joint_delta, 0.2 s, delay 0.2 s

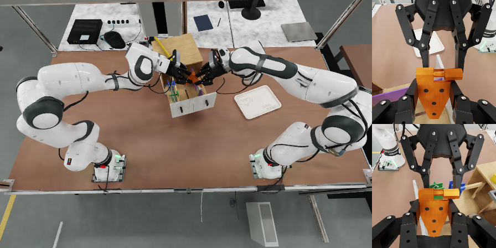R joints 47 -19 -4 -134 60 139 -86, 347 -58 406, -1 79 -61, 100 1 -1, 46. L joints -98 -10 44 -125 -54 152 79, 360 -25 405, 1 -79 -61, -100 -1 0, 46. Camera -274 -8 1192, 41 1 -91, -1 -100 -2

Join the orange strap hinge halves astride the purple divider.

R499500501500500501500460 L505482481482525515470460
